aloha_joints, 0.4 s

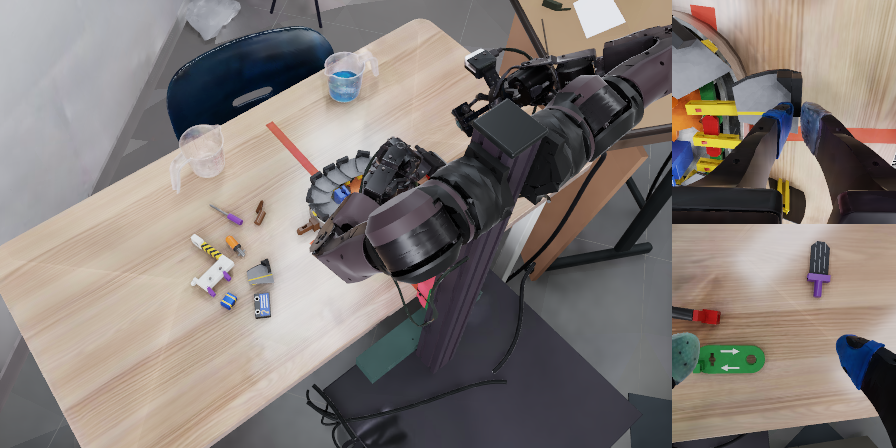R joints 17 87 -50 121 87 -41 -18, 259 -272 173, 50 -10 -86, -4 -99 10, 93. L joints -39 -5 71 80 -31 -25 75, 211 -54 68, 0 -20 -98, -100 -4 0, 6. Camera -261 462 1105, 43 -31 -85, -59 -81 0
[-0.680, -0.094, 1.241, 1.397, -0.535, -0.428, 1.309, 0.07, 0.289, 1.510, -0.877, 2.116, 1.516, -0.709, -0.311, 1.00]

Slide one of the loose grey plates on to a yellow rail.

[-0.691, -0.091, 1.240, 1.382, -0.539, -0.435, 1.302, 0.00, 0.289, 1.510, -0.877, 2.116, 1.516, -0.709, -0.311, 1.00]
